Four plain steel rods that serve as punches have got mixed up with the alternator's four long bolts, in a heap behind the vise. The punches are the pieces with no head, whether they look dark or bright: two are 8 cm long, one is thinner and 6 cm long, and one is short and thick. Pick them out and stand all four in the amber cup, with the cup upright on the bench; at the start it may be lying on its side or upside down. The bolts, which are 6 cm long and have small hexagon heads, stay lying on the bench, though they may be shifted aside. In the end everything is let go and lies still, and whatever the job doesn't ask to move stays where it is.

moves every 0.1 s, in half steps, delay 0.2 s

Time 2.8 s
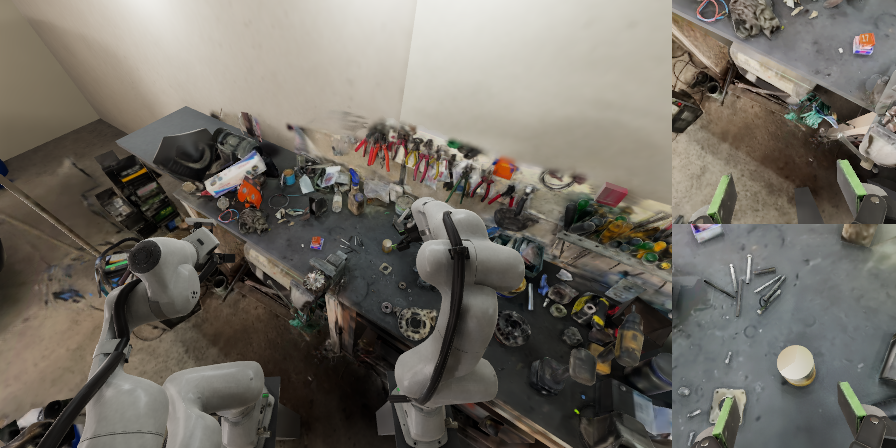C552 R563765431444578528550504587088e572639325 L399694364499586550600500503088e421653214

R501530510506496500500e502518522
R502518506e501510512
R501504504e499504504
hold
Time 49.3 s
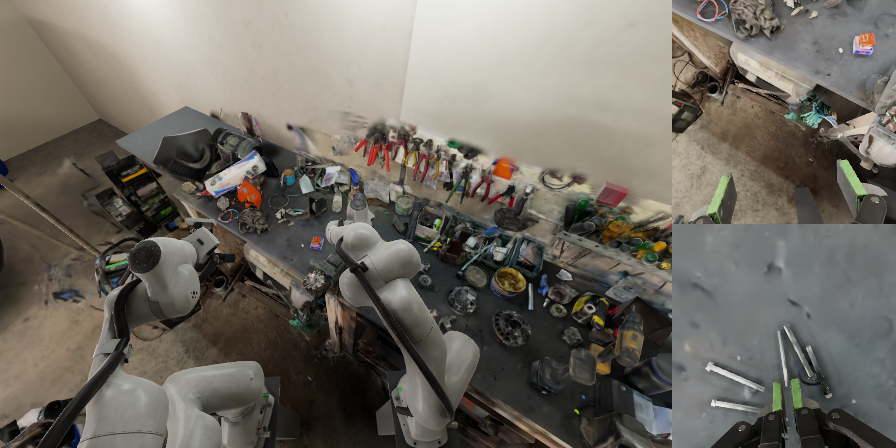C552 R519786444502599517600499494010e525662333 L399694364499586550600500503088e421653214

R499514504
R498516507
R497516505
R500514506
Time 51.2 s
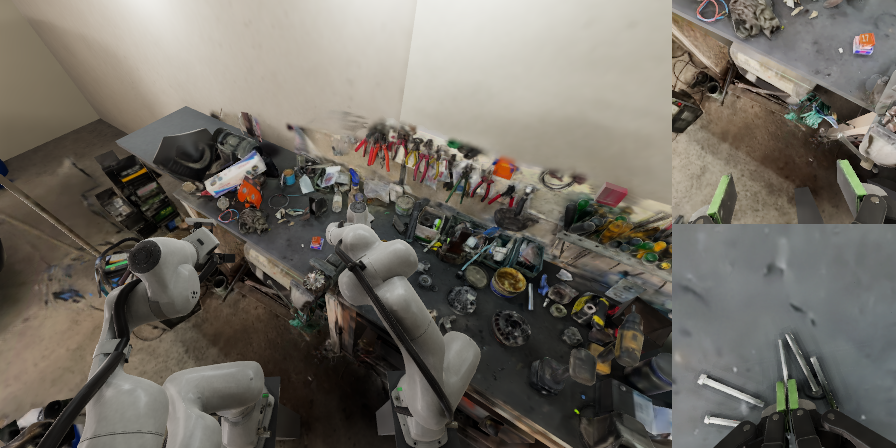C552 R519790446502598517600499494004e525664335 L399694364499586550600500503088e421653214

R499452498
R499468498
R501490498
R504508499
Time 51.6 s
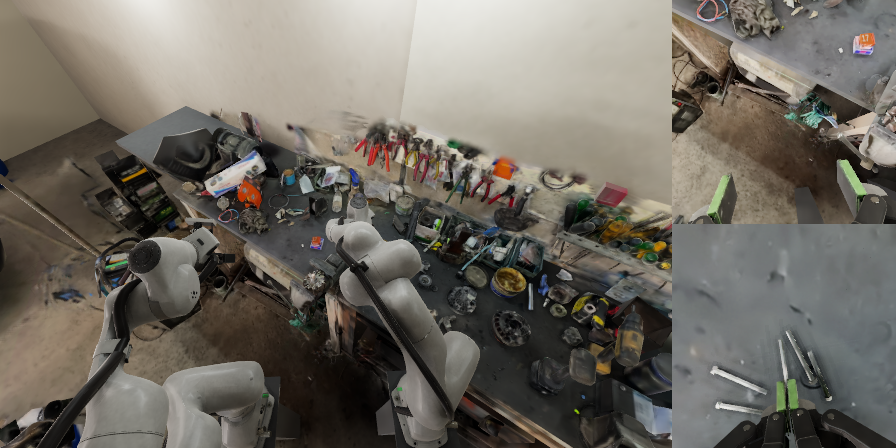C552 R519783446501598517600500495004e525661333 L399694364499586550600500503088e421653214

R501504502
hold
hold
hold
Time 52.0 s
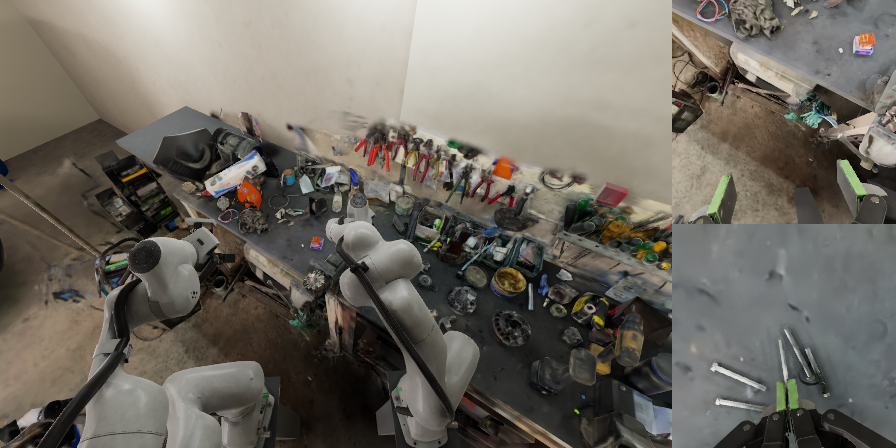C552 R519783446502598517600499494004e526661333 L399694364499586550600500503088e421653214

hold
R511486495490488501497
R520470490477478500497
R529454492471474500497
R529454492471474500497
R525466487472474497497
R526468489474472495497
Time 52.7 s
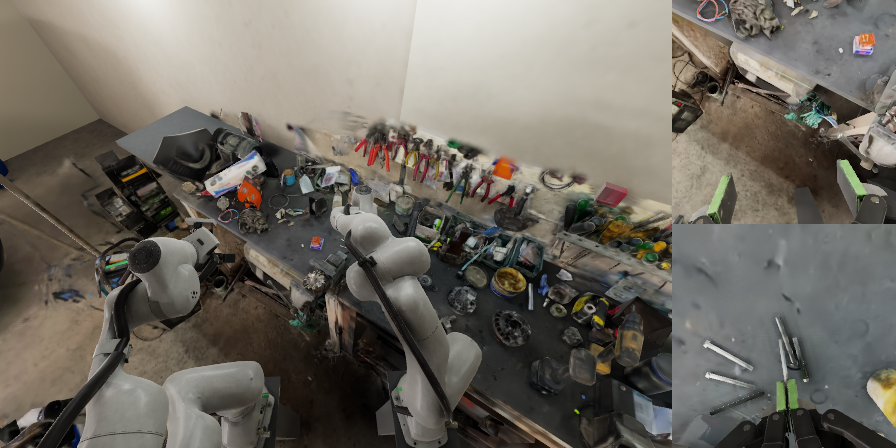C552 R524776444500600502600500510004e531659335 L399694364499586550600500503088e421653214

R533470491475472492497
R536474488475474490497
R542482486475474490497
R544486486474474489497
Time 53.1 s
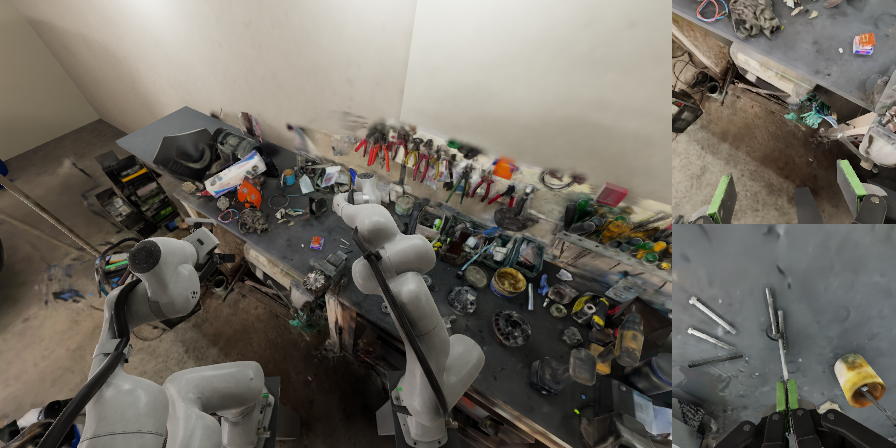C552 R529770441504599486596500527004e534661338 L399694364499586550600500503088e421653214

R546492485474474489497
R543492484475474486497
R542490486477474486497
R542490486477472486497
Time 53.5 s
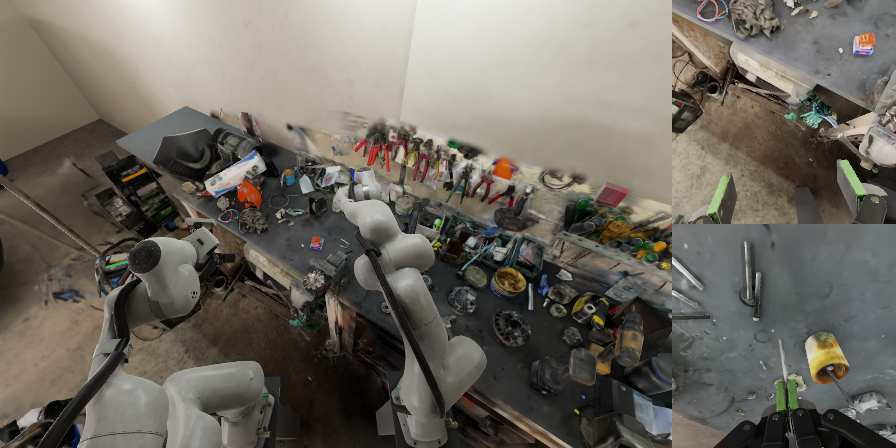C552 R539767437518593468588500548004e536667344 L399694364499586550600500503088e421653214

R540490487479472483497
R540492487479474483497
R534492488480474481497
R533492491482474480497
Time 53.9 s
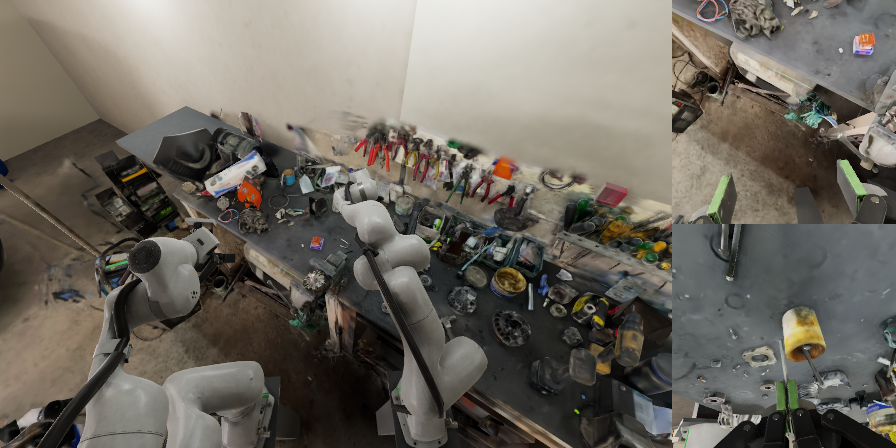C552 R548765433535584459577500564004e536674348 L399694364499586550600500503088e421653214

R517496495490484488497
R515496494490484488497
R523494494487482485497
R519498493489484484497
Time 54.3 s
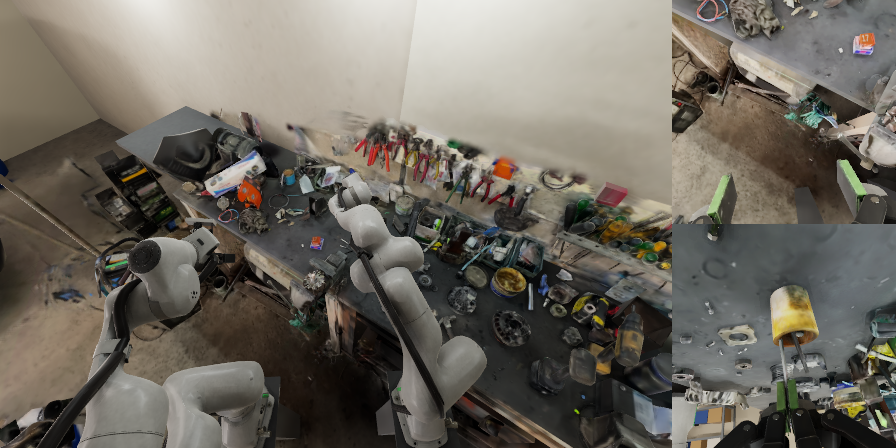C552 R553764432550575457566500575004e533678348 L399694364499586550600500503088e421653214

R512502497492484486497
R516494500490484486497
R517498495489482484497
R515504496492484486497
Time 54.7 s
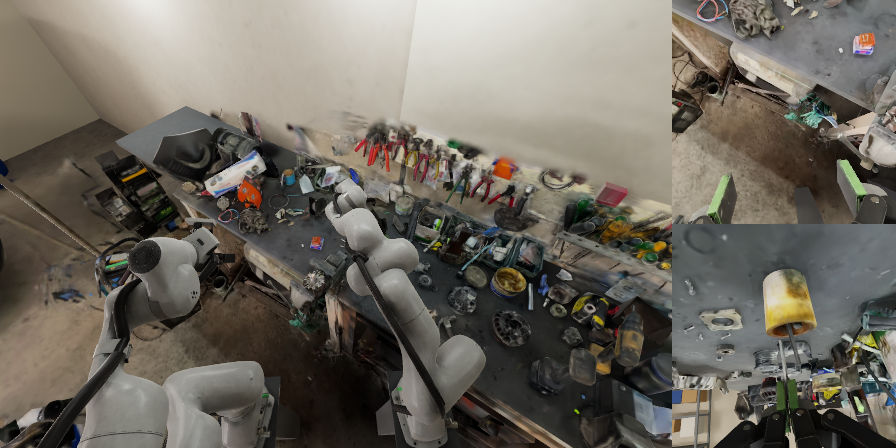C552 R556763431561567458557499582004e530680348 L399694364499586550600500503088e421653214

R515500496494486487497
R512496497496492493497
R506498498
hold
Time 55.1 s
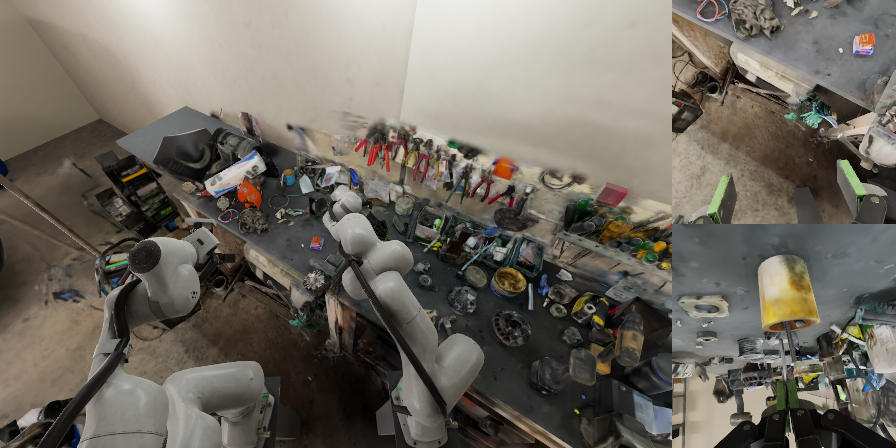C552 R559763430572558462547499588004e527682346 L399694364499586550600500503088e421653214

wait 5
R495512504
R491524507
R491522505
R491520505
R491516505
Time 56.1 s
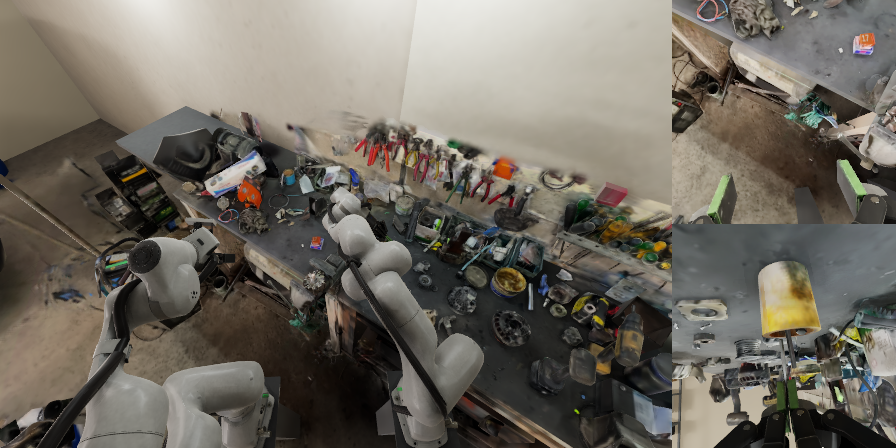C552 R559765430573557463546499589004e526683346 L399694364499586550600500503088e421653214

R491520505
R494516502
R492510502
R492510502
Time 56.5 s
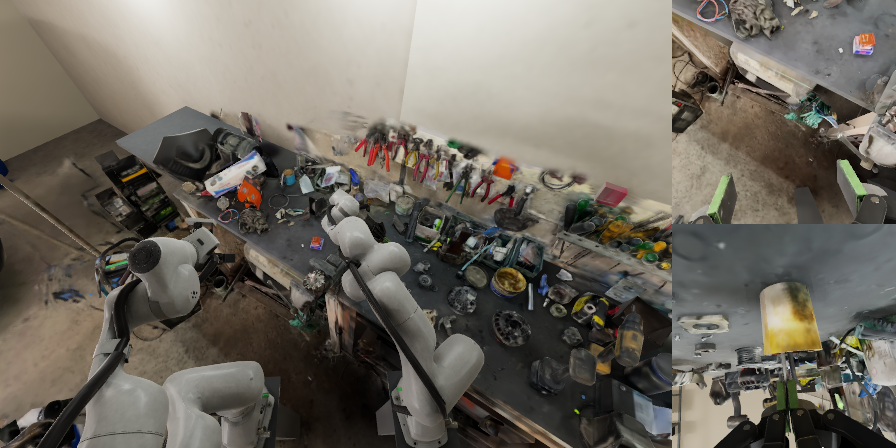C552 R558769431573557463546499589004e526687348 L399694364499586550600500503088e421653214

R492516502
R497514503
R495508504
R494506502
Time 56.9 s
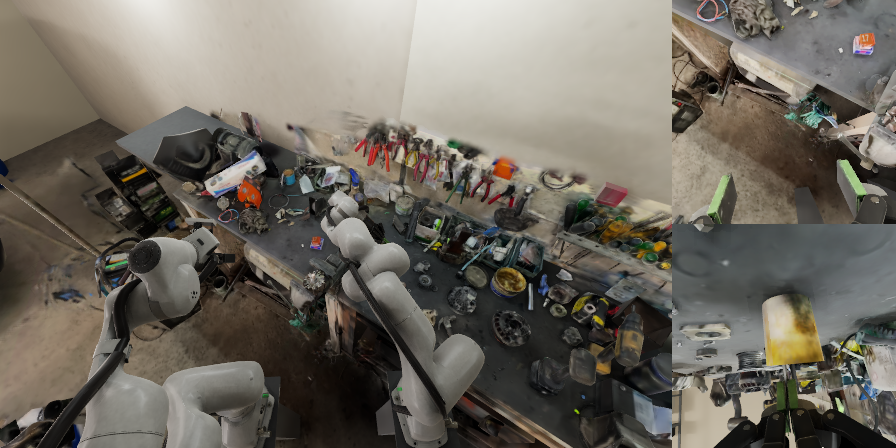C552 R557771431573557463546499589004e526689348 L399694364499586550600500503088e421653214

R496506499501502502516
R498506499500502500516
R498502501500502500515
R498502501500500500506
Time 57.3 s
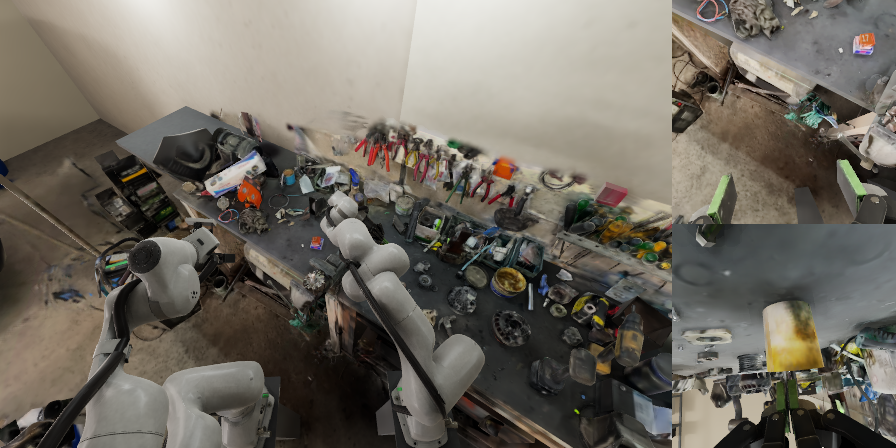C552 R556772432573557462546499589009e526690349 L399694364499586550600500503088e421653214

hold
hold
hold
R494480502
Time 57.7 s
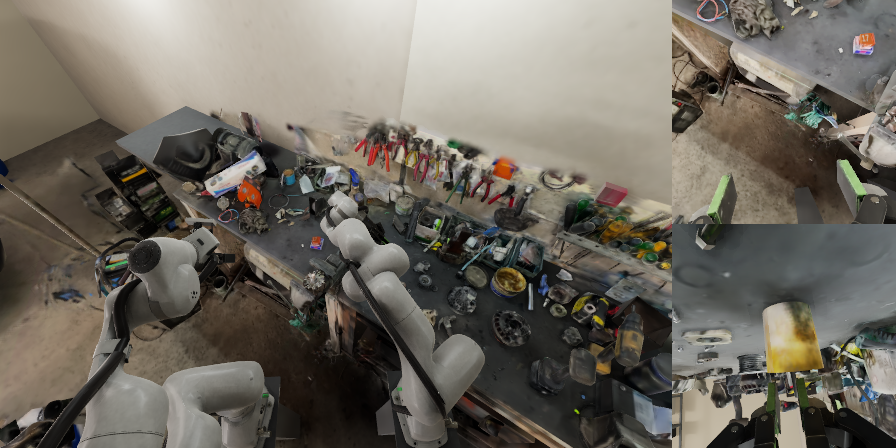C552 R556772432573557462546499589019e526690349 L399694364499586550600500503088e421653214

R491462505
R476456504501494504500
R468470505502486508500
R458496499505474511500
R456510498506468515500
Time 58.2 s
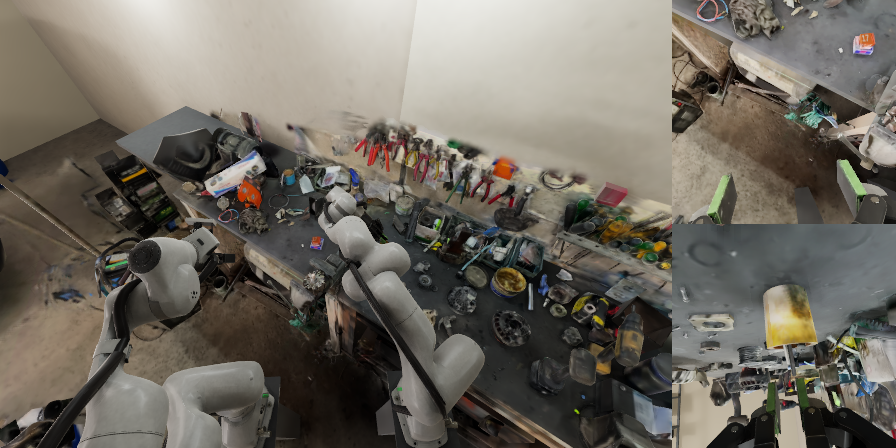C552 R553766433573559465544500590019e526686347 L399694364499586550600500503088e421653214

R457518495507468519500
R460516499506470523500
R461516501506472528500
R458516497506474528500
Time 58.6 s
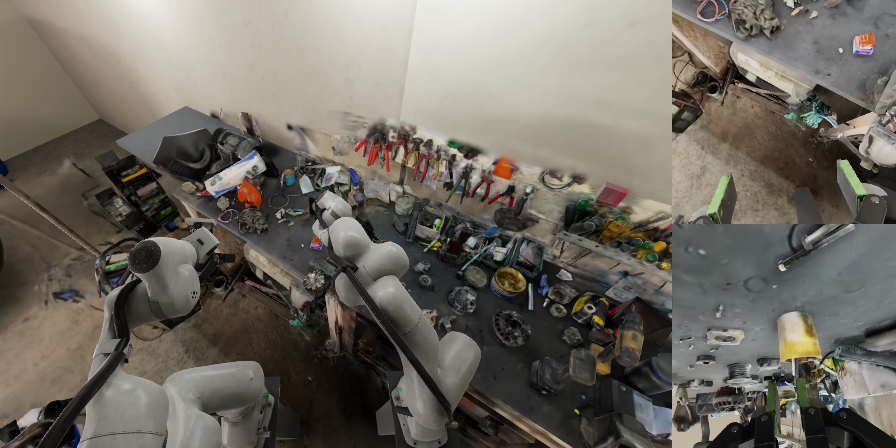C552 R542768433570569483523500597019e522673338 L399694364499586550600500503088e421653214

R456516498504478528500
R454518498502478531500
R454518500501480533500
R456518498499480535500
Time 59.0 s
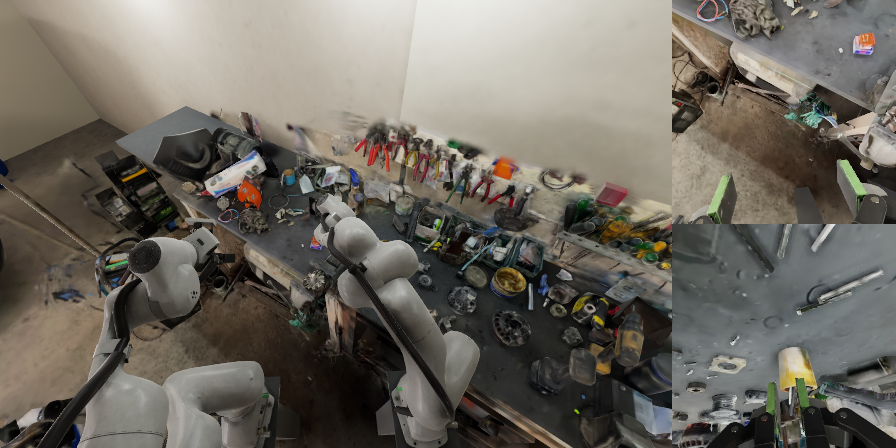C552 R532771434556583497505500600019e525661332 L399694364499586550600500503088e421653214

R455518496497482534500
R456518498497484534500
R458516499497484534500
R458514499496484537500
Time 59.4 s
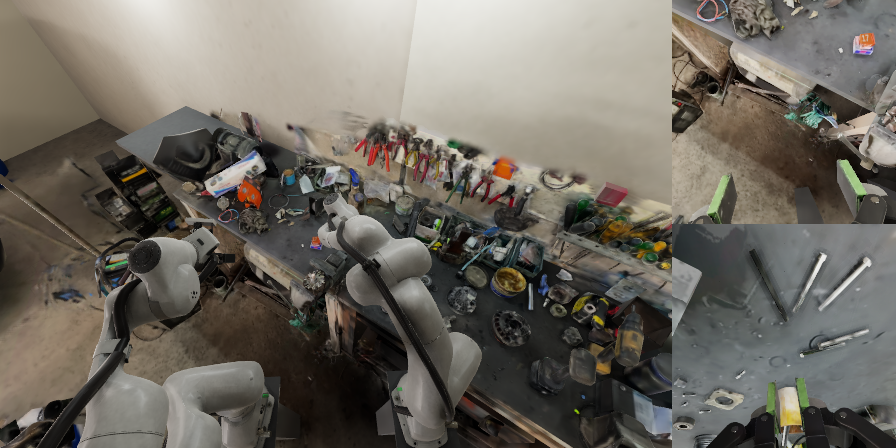C552 R522774434534594503491500600019e531655331 L399694364499586550600500503088e421653214

R464514498494484537500
R466514499493484535500
R481510499495490520500
R483510499495492520500
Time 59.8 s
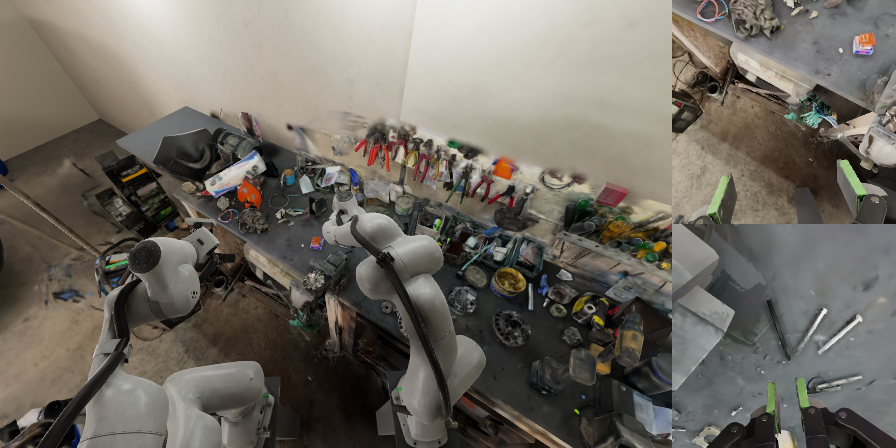C552 R515777434512599503481500598019e537653332 L399694364499586550600500503088e421653214

R479510498494490524500
R486510502494490522500
R496512501495492520500
R485514498493490521500
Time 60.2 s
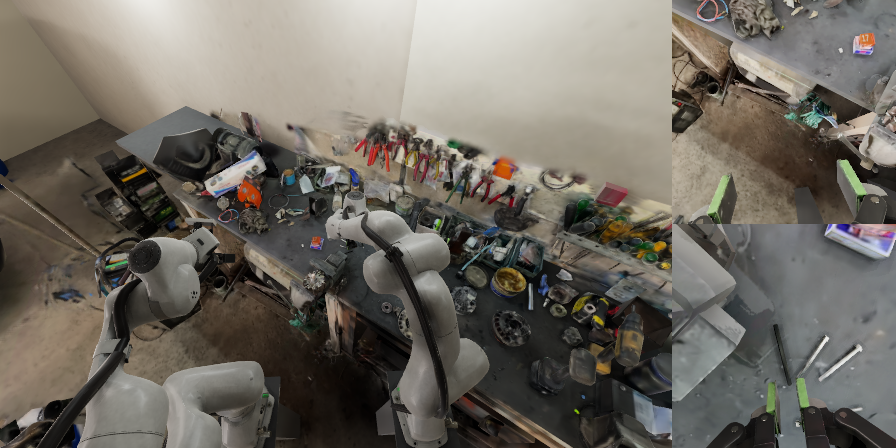C552 R511779433493600498473500596019e542653335 L399694364499586550600500503088e421653214

R492516500492490523500
R499516502494494516500
R494514502497496511500
R491510498500496506500
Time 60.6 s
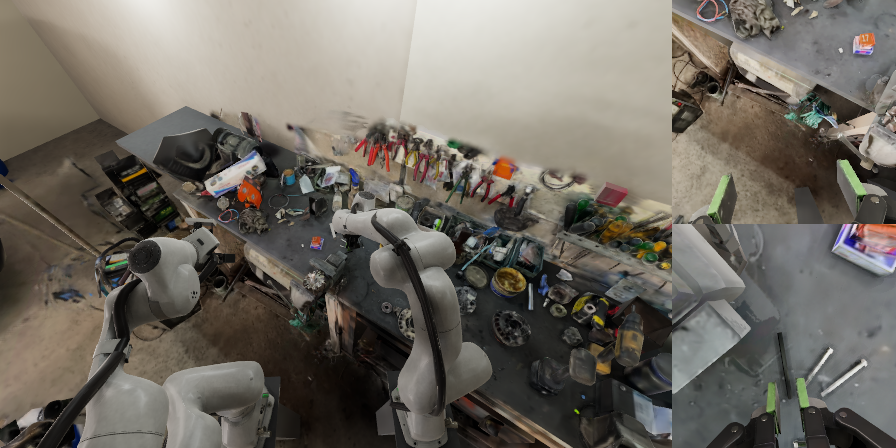C552 R510782433479598493467500594019e546655339 L399694364499586550600500503088e421653214

R496506501
R503502503
hold
hold
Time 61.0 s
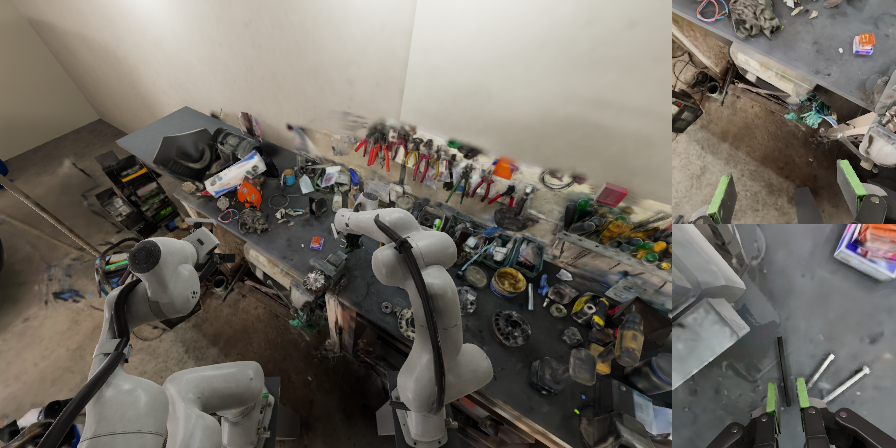C552 R509784433476597492465499594019e548656341 L399694364499586550600500503088e421653214

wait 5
R499506498
R497512497
R497516497
R495516497
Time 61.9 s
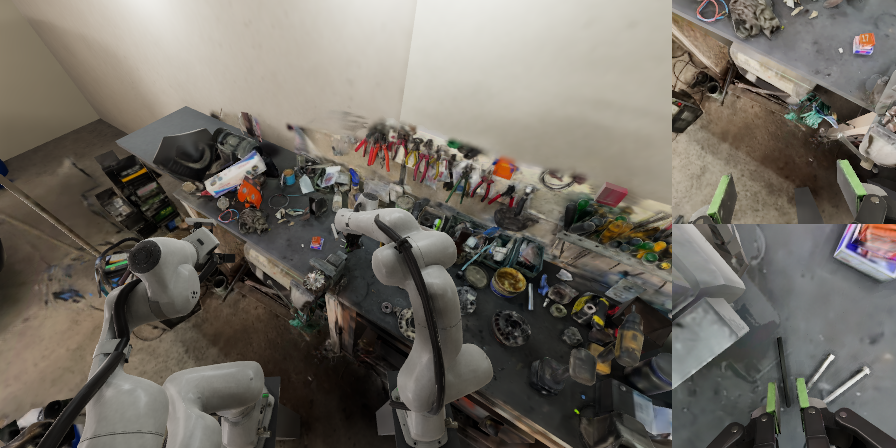C552 R509784433475597492465499594019e548656341 L399694364499586550600500503088e421653214

R495512497
R495512497
R495514497
R495514497
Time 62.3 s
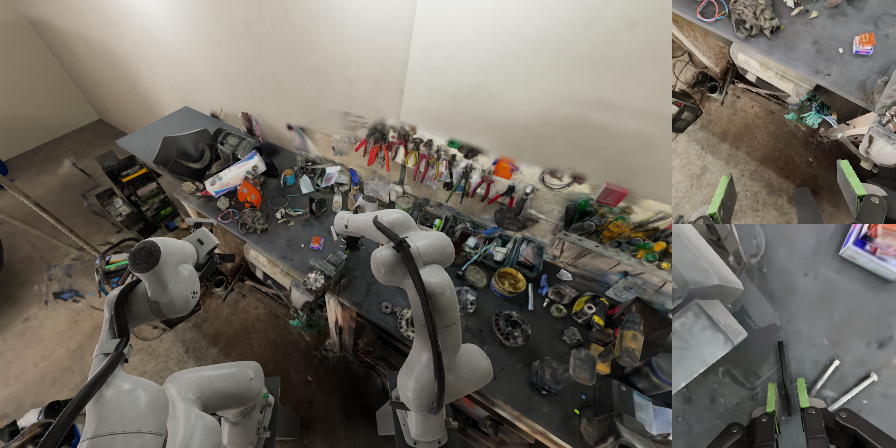C552 R508787432476597492465499594019e547657342 L399694364499586550600500503088e421653214

R496514499
R496510499
R498510499
R500500500
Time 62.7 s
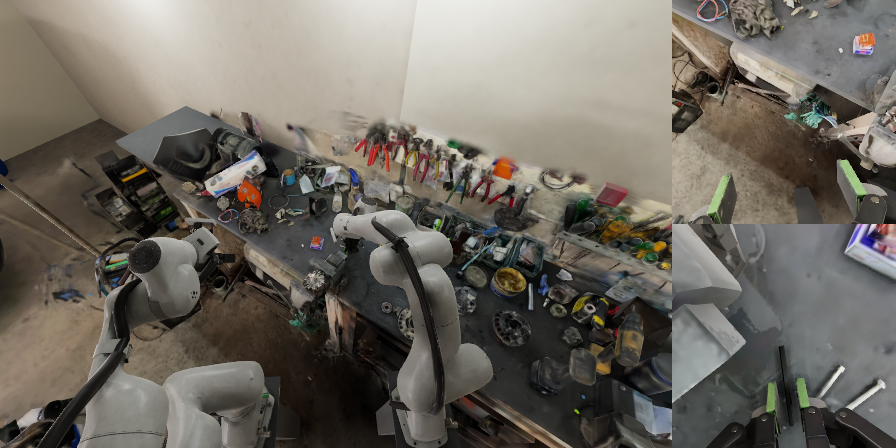C552 R507790432476597492465499594019e547659343 L399694364499586550600500503088e421653214

hold
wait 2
R500500500500500500481
R500500500500500500481
R500500500500500500483
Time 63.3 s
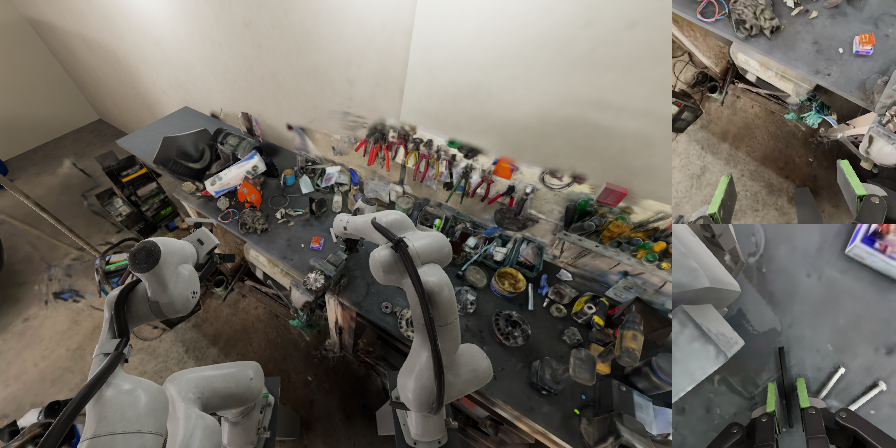C552 R507790432475597492465499594019e547659343 L399694364499586550600500503088e421653214

R500500500500500500493
R500490500500500500494
R500482500500500500494
R499462498500500500494
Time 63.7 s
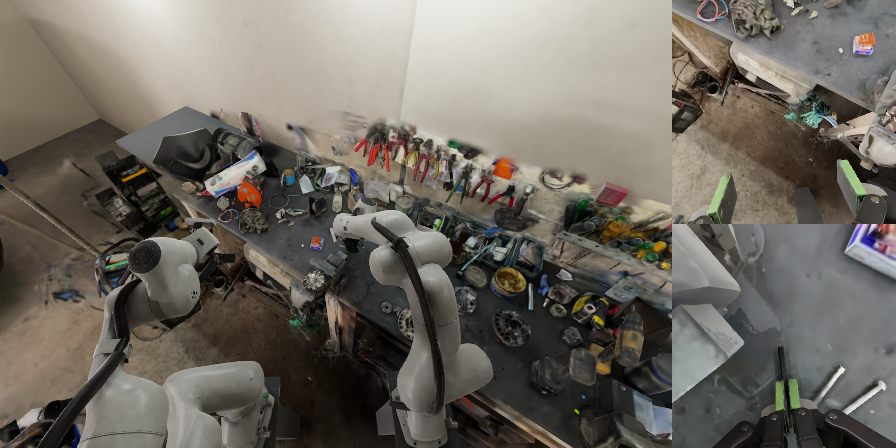C552 R507790432475597492465499594006e547659342 L399694364499586550600500503088e421653214

R501450496
R503466495
R503490497
R504508499
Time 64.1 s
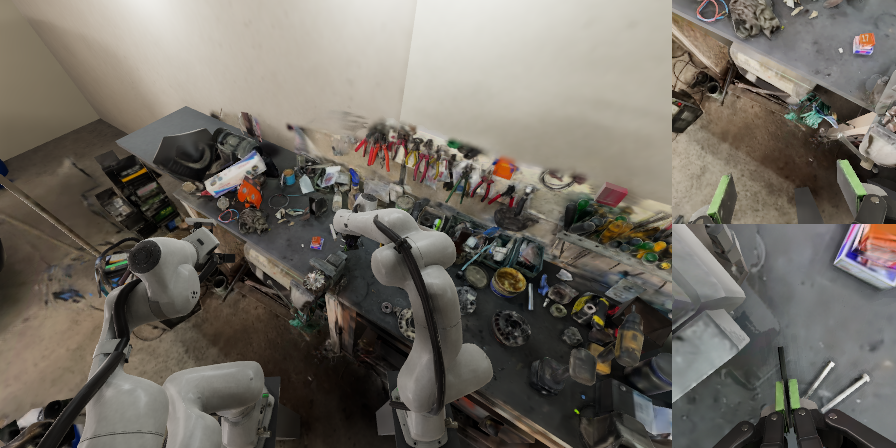C552 R507783432475596492465499594006e547656340 L399694364499586550600500503088e421653214

hold
R500496500
hold
hold
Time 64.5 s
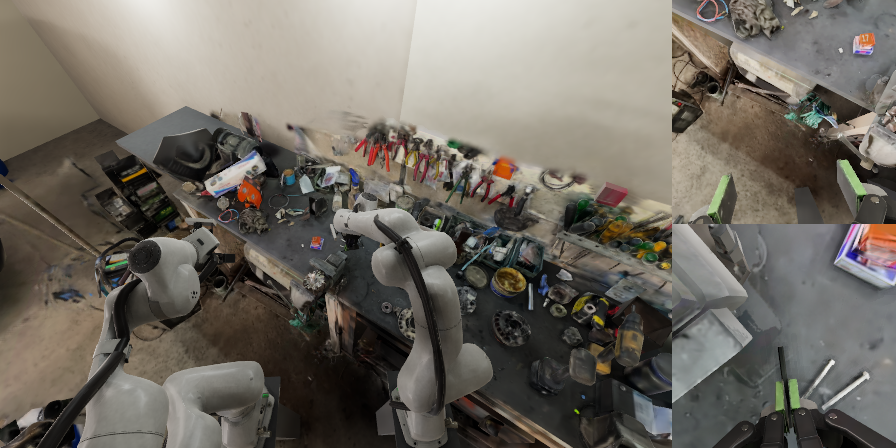C552 R507783432475596492465499594006e547655340 L399694364499586550600500503088e421653214

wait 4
R517480501504508484494
R535462505507514471494
R547440504509516464494
R555436503509516466494
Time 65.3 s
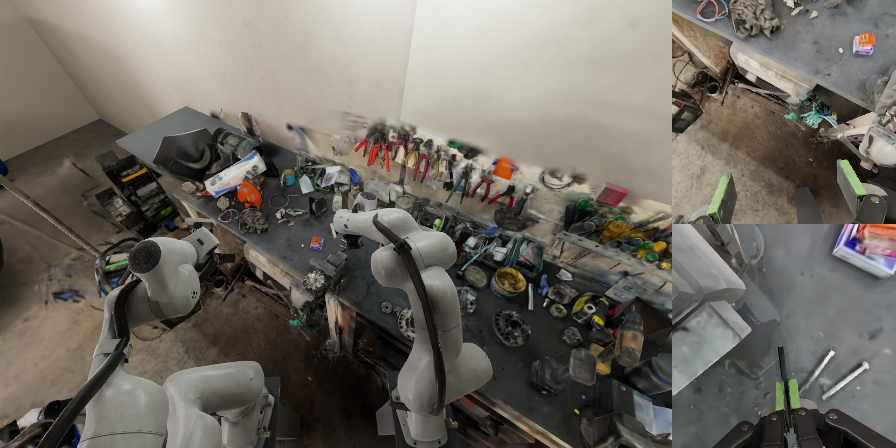C552 R509782432479597493468500595006e547655339 L399694364499586550600500503088e421653214

R568450506509516466494
R565462503507514467494
R542484503504510478494
R545490506504510478494
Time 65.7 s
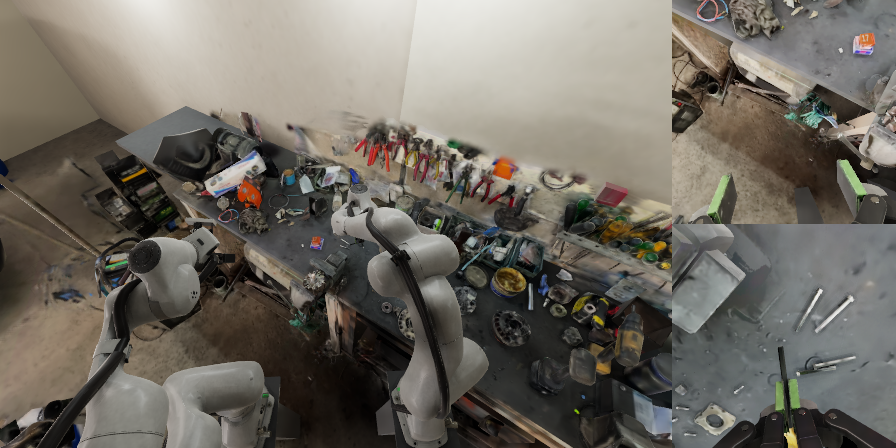C552 R522768434506600501480500598006e543647330 L399694364499586550600500503088e421653214

R562490508505514472494
R571490507504516463494
R560492508502516464494
R557492509502516464494
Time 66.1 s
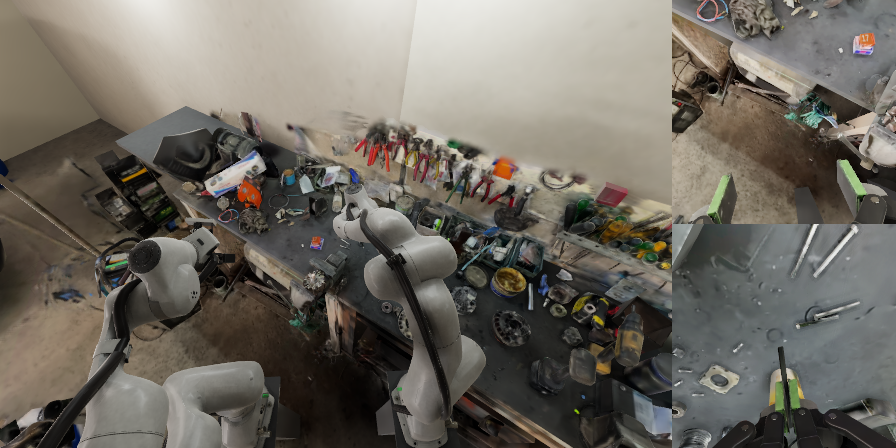C552 R534765434525597503490500599006e541647329 L399694364499586550600500503088e421653214

R555490512501516465494
R550492509501516465494
R546494508499516465494
R524498506498508480494
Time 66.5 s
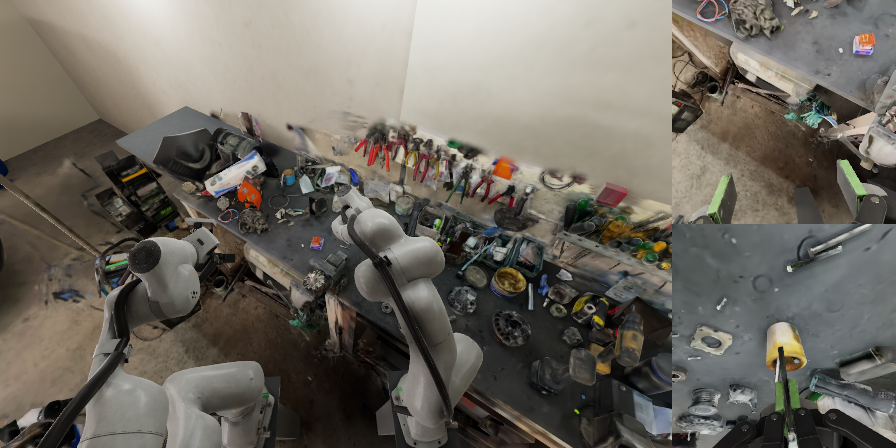C552 R545764435547588500500500600006e536651330 L399694364499586550600500503088e421653214

R520500505498508480494
R526498503497512476494
R522502504496510476494
R510508507497508482494
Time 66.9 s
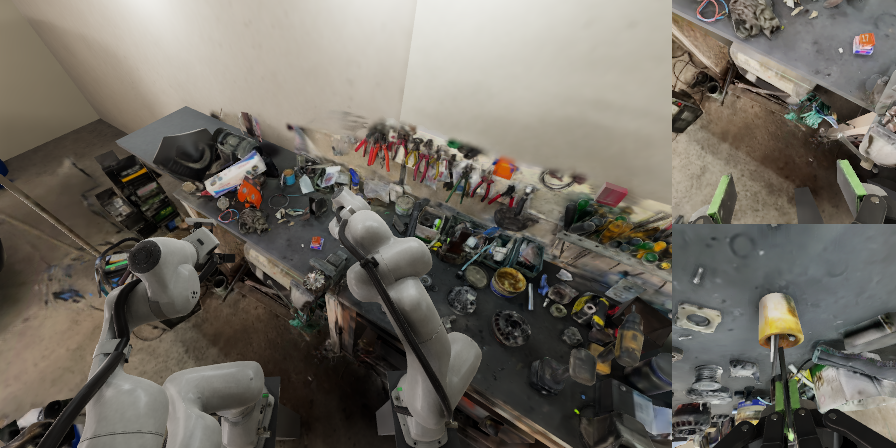C552 R553762436564576494510500599006e530658333 L399694364499586550600500503088e421653214

R513502503497510482494
R515502502497508480494
R508508506498506484494
R509506504497506488494
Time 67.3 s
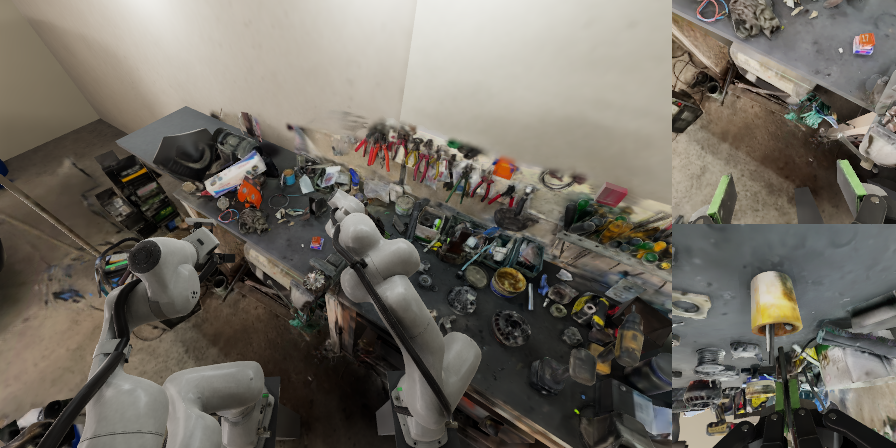C552 R557762436574565487517500598006e526666337 L399694364499586550600500503088e421653214

R511504503497506490494
R511508503497506490494
R505508503498502494494
R499504502
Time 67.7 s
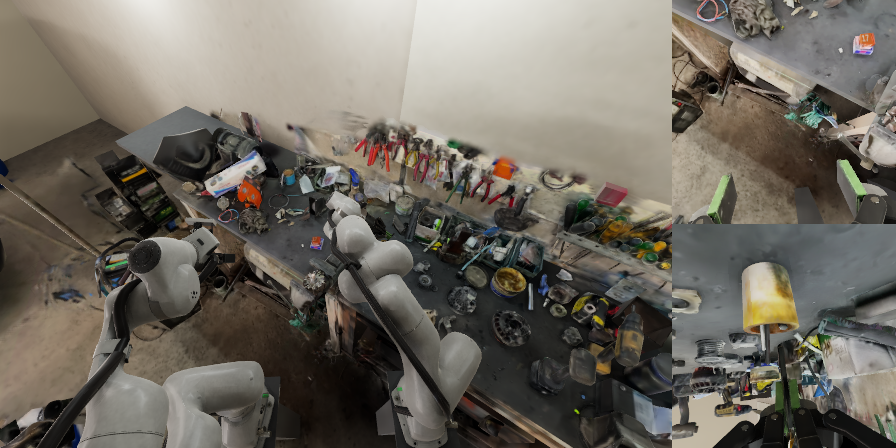C552 R559763436580558483522499598006e524673340 L399694364499586550600500503088e421653214

hold
hold
R500504500
hold
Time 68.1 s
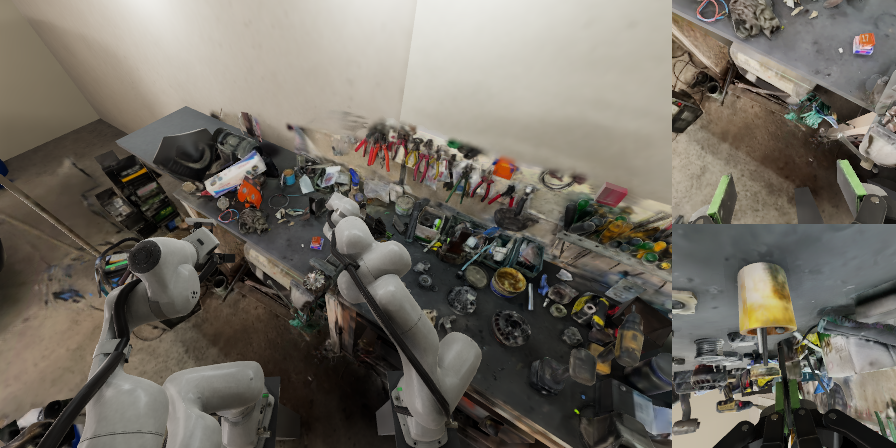C552 R560763437581556482522499597006e523675341 L399694364499586550600500503088e421653214

hold
hold
hold
hold
hold
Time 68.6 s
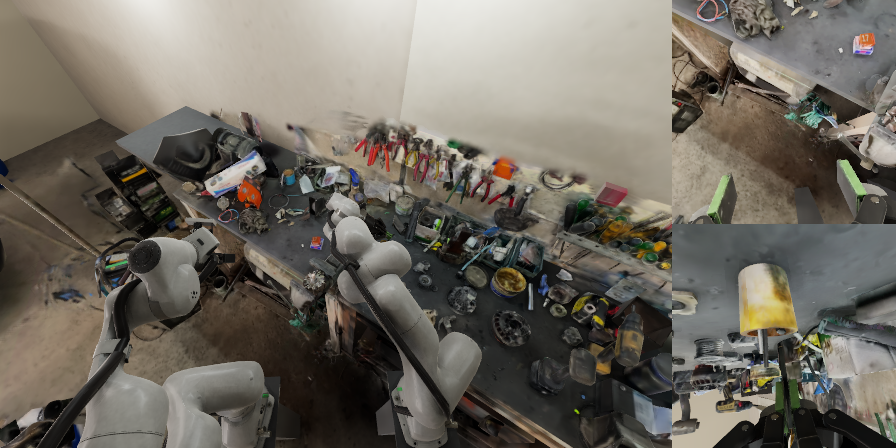C552 R560764436580557482522500598006e523677342 L399694364499586550600500503088e421653214

R496506499498512492494
R491512498496524485494
R487524506497518488494
R488526510
R492512502
R493506498
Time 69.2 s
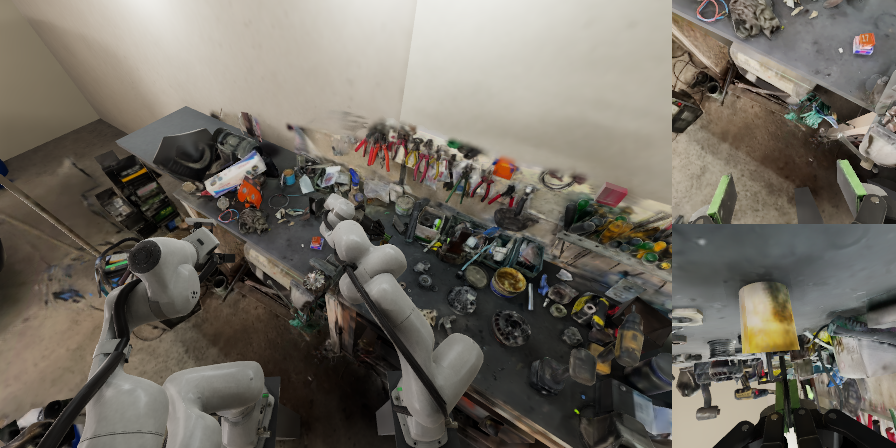C552 R558768437582550473532500595006e524689347 L399694364499586550600500503088e421653214

R496514499
R496514501
R495512504
R498506501
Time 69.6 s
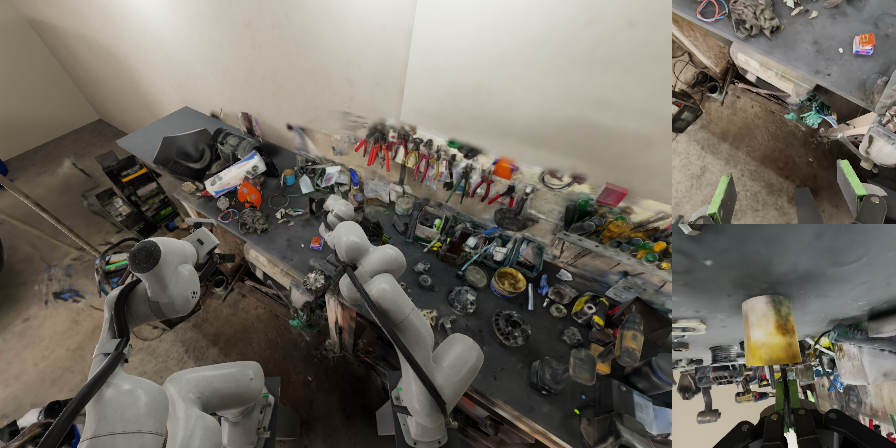C552 R557770437582551473532500595006e524691347 L399694364499586550600500503088e421653214

R498506501
R498506499
R498504499500500500514
R500500500500500500510
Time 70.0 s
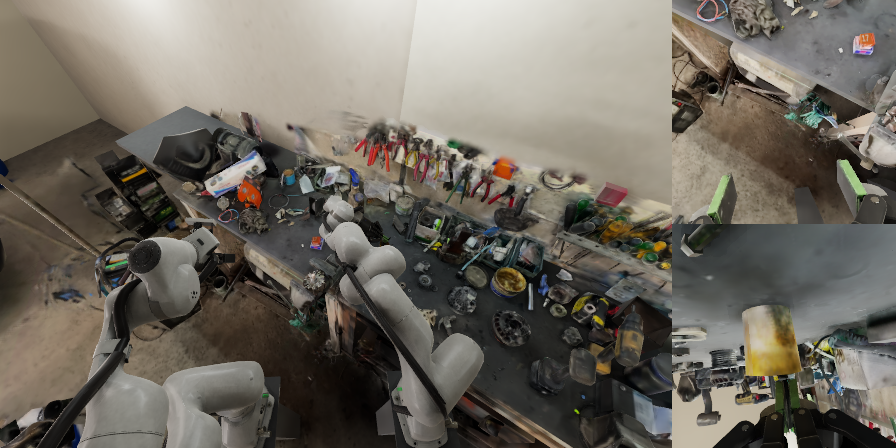C552 R557772437581551473532499595006e524692348 L399694364499586550600500503088e421653214

R500498500500500500510
hold
hold
hold
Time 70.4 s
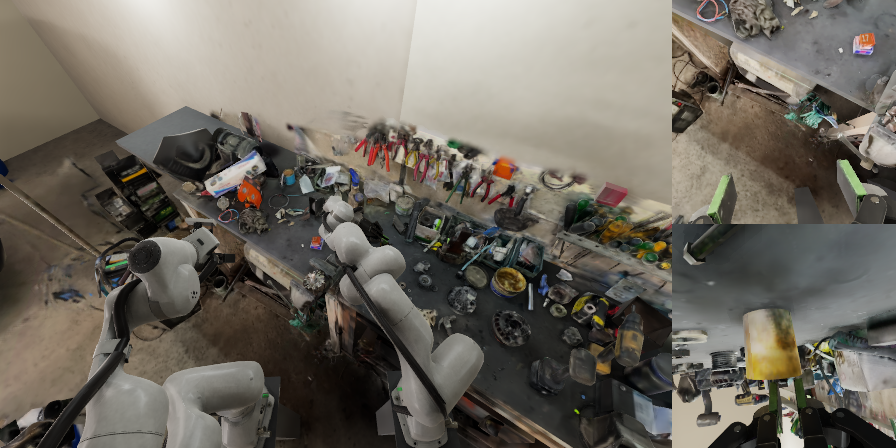C552 R557773437581551473532500595016e524693348 L399694364499586550600500503088e421653214

R496482501
R492468502
R488452503502500508540
R490450503504500513540
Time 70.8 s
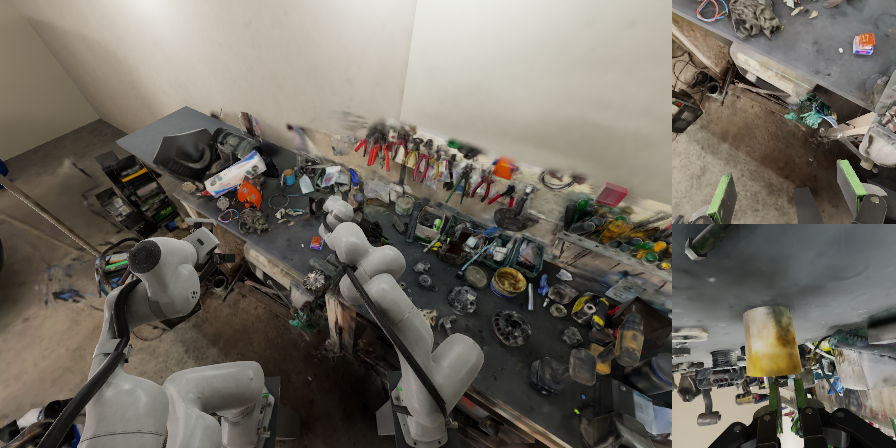C552 R556771437581551473532500595016e524691348 L399694364499586550600500503088e421653214

R496450501508500521540
R498454501509500525533
R499466498509500525525
R499472498507500525516
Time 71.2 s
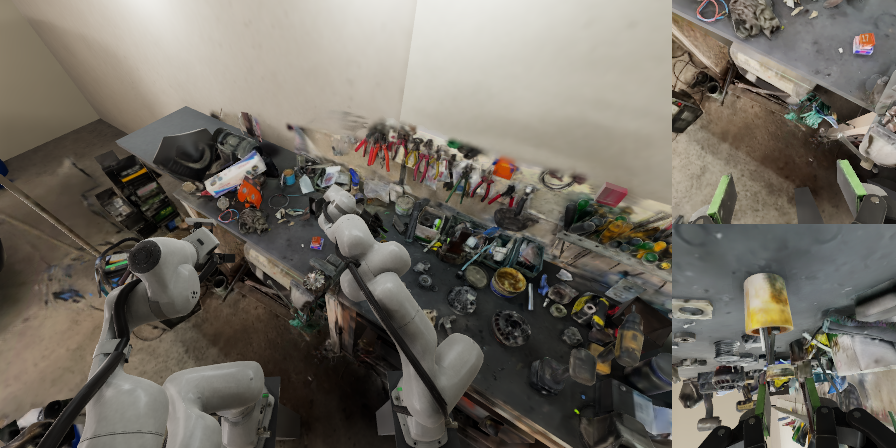C552 R554760438575561475532499595040e526681345 L399694364499586550600500503088e421653214

R499490498504498513508
hold
R500508500
R501504502
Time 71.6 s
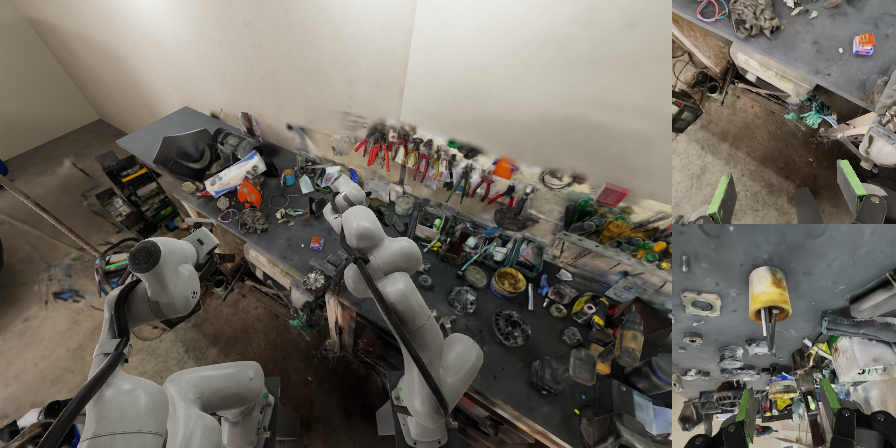C552 R554755438566572477532500595061e529669341 L399694364499586550600500503088e421653214

R503496503
hold
hold
hold
